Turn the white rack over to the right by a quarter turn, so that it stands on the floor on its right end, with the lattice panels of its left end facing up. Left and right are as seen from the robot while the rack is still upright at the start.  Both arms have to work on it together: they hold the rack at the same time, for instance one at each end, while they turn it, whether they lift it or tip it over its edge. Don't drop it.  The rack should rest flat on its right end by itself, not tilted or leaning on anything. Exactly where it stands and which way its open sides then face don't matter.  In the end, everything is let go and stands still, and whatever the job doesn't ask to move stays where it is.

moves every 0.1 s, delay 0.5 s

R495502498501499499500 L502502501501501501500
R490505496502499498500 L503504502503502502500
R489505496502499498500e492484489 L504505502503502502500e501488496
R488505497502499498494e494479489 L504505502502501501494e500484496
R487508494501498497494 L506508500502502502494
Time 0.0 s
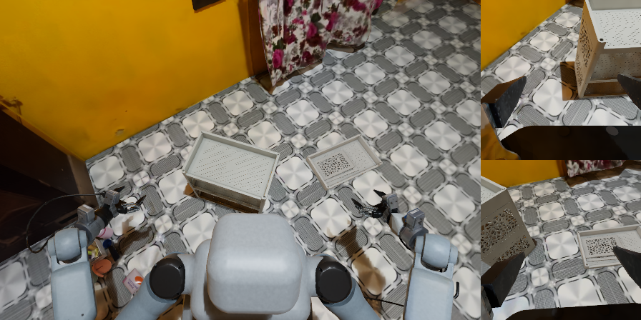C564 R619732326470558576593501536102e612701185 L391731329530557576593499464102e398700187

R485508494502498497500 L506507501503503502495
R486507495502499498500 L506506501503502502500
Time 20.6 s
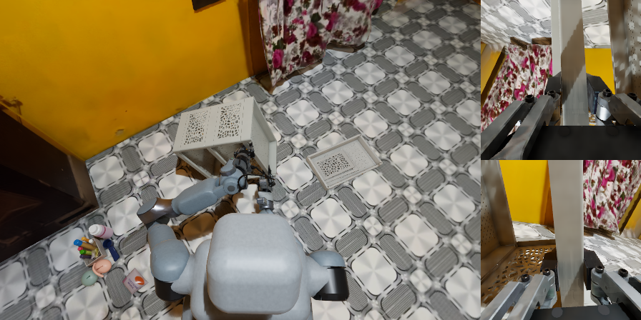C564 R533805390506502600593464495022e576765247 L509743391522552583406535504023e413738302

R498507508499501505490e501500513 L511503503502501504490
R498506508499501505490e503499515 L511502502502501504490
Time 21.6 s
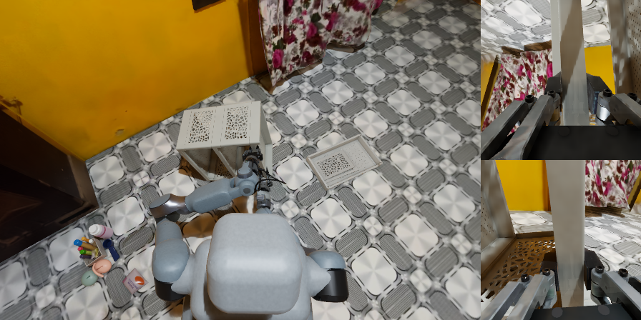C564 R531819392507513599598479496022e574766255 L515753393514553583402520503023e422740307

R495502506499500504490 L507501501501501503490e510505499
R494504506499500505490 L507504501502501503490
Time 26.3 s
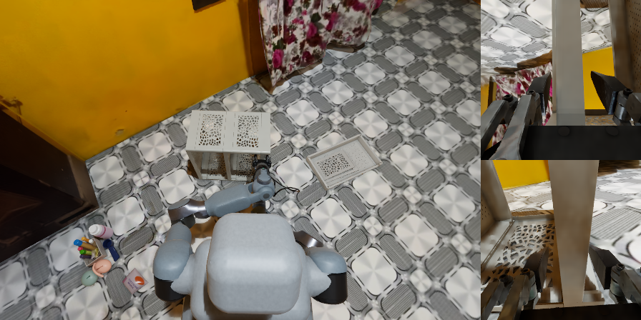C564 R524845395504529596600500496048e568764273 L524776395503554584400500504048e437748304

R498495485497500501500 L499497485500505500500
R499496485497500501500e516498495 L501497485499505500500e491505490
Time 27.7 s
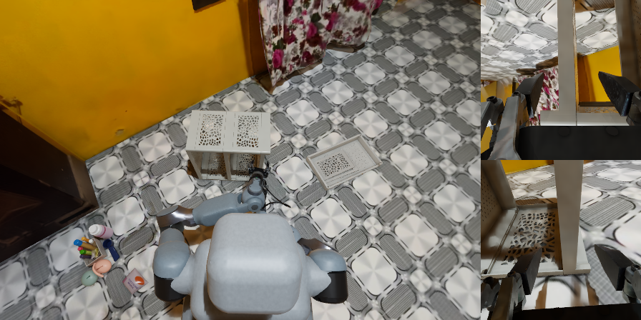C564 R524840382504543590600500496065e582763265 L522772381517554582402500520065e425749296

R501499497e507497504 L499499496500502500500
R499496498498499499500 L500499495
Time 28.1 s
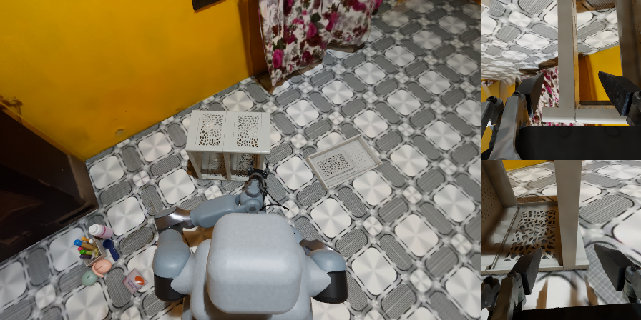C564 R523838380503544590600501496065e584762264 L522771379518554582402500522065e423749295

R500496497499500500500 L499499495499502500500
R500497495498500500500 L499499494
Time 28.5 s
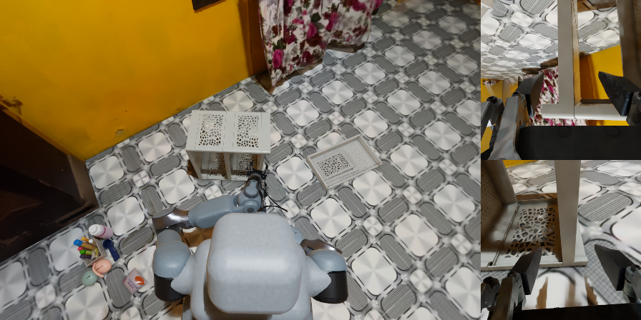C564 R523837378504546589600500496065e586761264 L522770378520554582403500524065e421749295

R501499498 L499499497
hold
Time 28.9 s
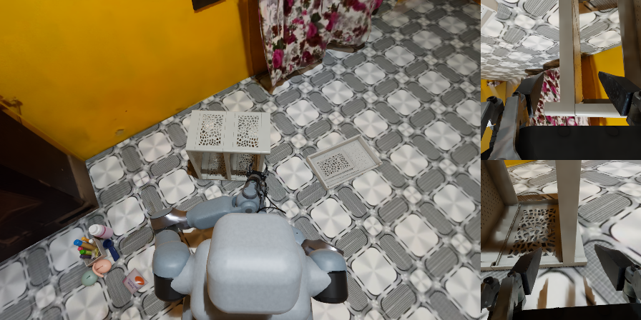C564 R523835377504547588600500496065e588761264 L521769376522555581404500526065e419748294

hold
hold
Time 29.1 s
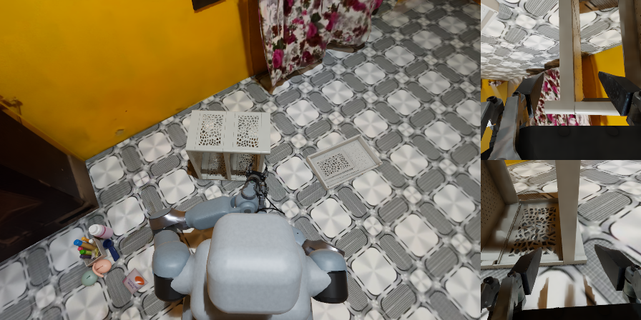C564 R523835377503548587600500496065e588761263 L521769376523554581404500527065e419748294

hold
hold
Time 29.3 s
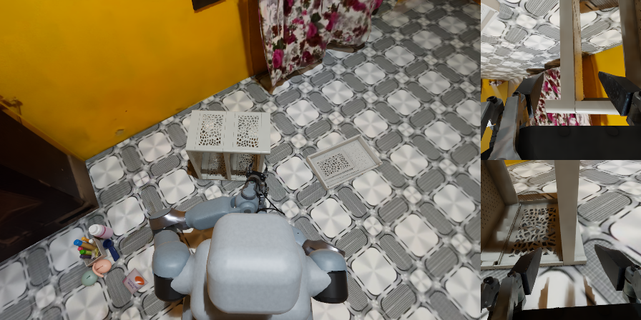C564 R523835377503548587600500496065e588761263 L521769375523554581404500527065e419748294

hold
hold
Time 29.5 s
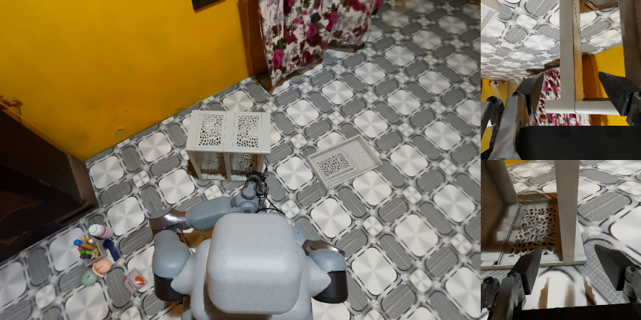C564 R523835377503549587600500496065e588761263 L521769375522554581404500527065e419748294

hold
hold
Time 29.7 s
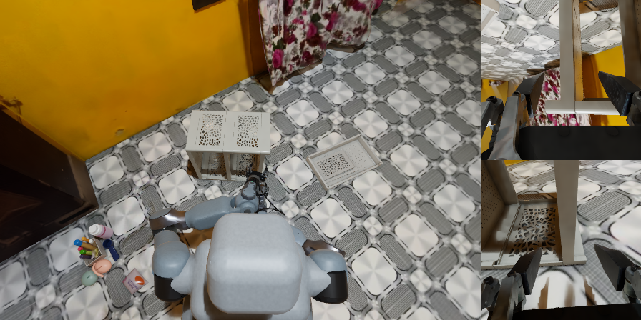C564 R523835377503549587600500496065e588761263 L521769375523555581404500527065e419748294

hold
hold
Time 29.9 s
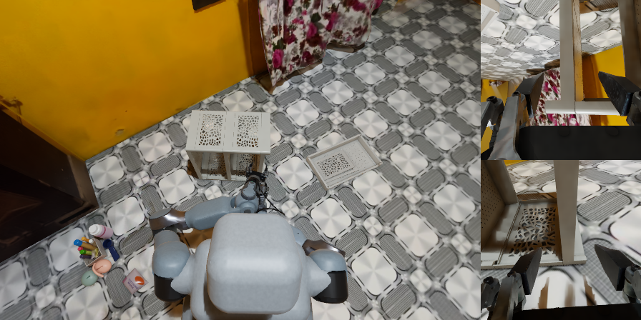C564 R523835377503549587600500496065e588761263 L521769375523555581404500527065e419748294

hold
hold
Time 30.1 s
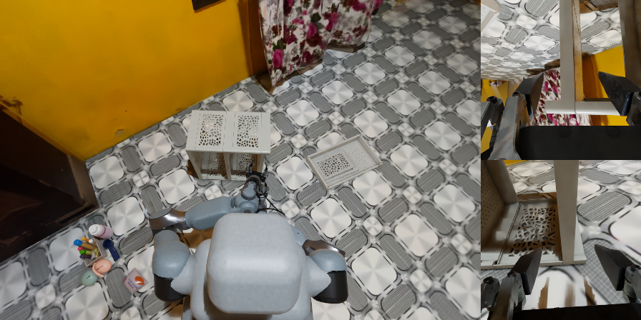C564 R523835377503549587600500496065e588761263 L521769375523555581404500527065e419748294

done
